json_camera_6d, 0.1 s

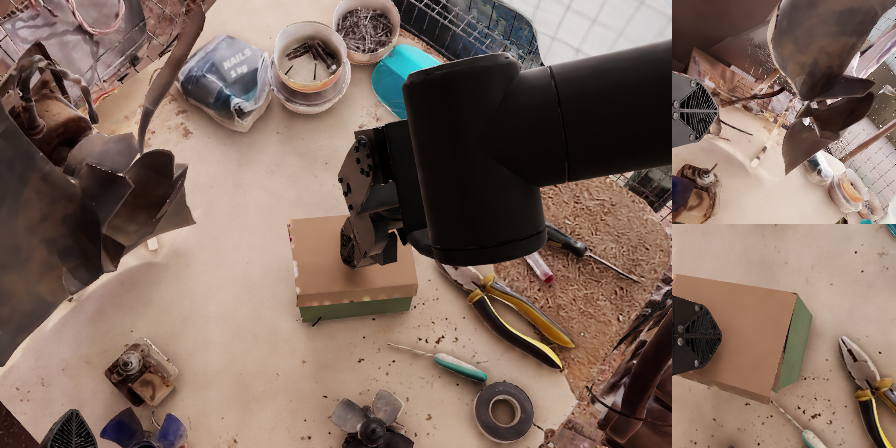R 23 37 739, -18 37 91, 31 90 -30, 0. L -256 194 638, -20 -78 59, 72 28 63, 0. Camera 831, 0 -36 -93
{"right": {"position": [0.023, 0.037, 0.739], "rotation": [0.932, -0.229, 0.281, 0.312, 0.901, -0.301], "gripper": 0.000}, "left": {"position": [-0.256, 0.194, 0.638], "rotation": [0.661, -0.552, -0.508, 0.722, 0.283, 0.632], "gripper": 0.000}}

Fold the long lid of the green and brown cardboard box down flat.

{"right": {"position": [0.023, 0.043, 0.742], "rotation": [0.930, -0.233, 0.284, 0.318, 0.898, -0.303], "gripper": 0.000}, "left": {"position": [-0.256, 0.193, 0.638], "rotation": [0.661, -0.552, -0.509, 0.722, 0.283, 0.631], "gripper": 0.000}}
